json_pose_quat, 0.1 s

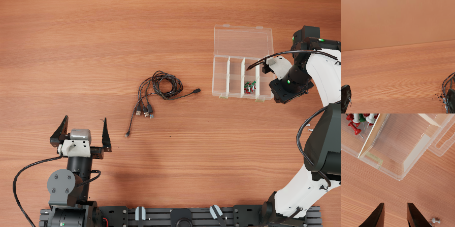R 339 -304 72, -7 1 -100, 44 -90 -4, 23. L 244 240 173, 100 -3 -9, -4 -99 -13, 93. Camera 43 19 881, 30 1 -96, -1 -100 -1
{"right": {"position": [0.339, -0.304, 0.072], "rotation": [0.012, -0.973, -0.227, 0.031], "gripper": 0.023}, "left": {"position": [0.244, 0.240, 0.173], "rotation": [0.034, -0.735, 0.060, -0.674], "gripper": 0.093}}

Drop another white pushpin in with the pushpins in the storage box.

{"right": {"position": [0.316, -0.336, 0.083], "rotation": [0.001, -0.962, -0.274, 0.012]}, "left": {"position": [0.244, 0.240, 0.174]}}
